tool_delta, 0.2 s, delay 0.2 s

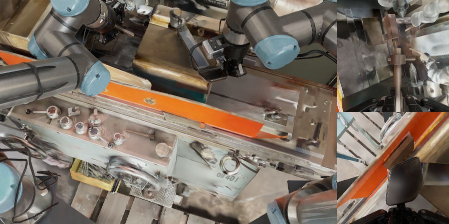R 176 809 519, 0 100 0, -40 0 92, 0. L -141 814 681, 25 86 45, 46 -51 73, 11. Camera 1315, 1 90 43, 100 -1 0

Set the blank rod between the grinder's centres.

R500500500500500500500 L572486530496512477489
